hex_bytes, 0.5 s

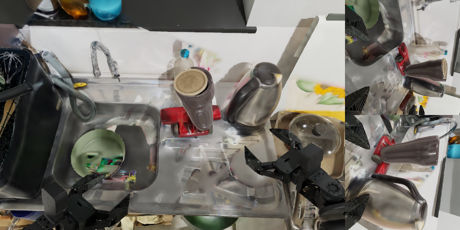R 249 674 308, -47 36 81, 84 -11 53, 95. L -141 679 168, 58 46 67, 81 -19 -56, 95. Camera 820, 0 87 49, 100 0 0

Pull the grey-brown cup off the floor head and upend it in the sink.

7DE6079AA697A687AA0007C7892B0367481D856000
